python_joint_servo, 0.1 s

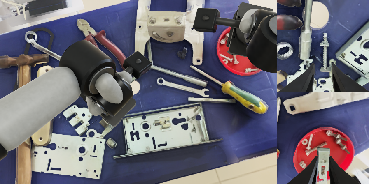R joints -50 20 -53 -69 -18 44 -59, 583 -138 63, 19 2 -98, 96 -21 18, 17. L joints -53 30 -64 -83 72 73 13, 429 134 46, 1 2 -100, -64 -77 -2, 26. Camera 292 30 674, 26 7 -96, 5 -100 -6
right.servo_j([-0.874, 0.348, -0.929, -1.207, -0.318, 0.765, -1.037])
right.gripper.move(0.017)
left.servo_j([-0.919, 0.528, -1.118, -1.449, 1.263, 1.280, 0.219])
left.gripper.move(0.026)

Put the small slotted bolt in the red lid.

right.servo_j([-0.873, 0.341, -0.925, -1.194, -0.342, 0.762, -1.030])
right.gripper.move(0.000)
left.servo_j([-0.917, 0.525, -1.111, -1.447, 1.261, 1.281, 0.210])
left.gripper.move(0.027)
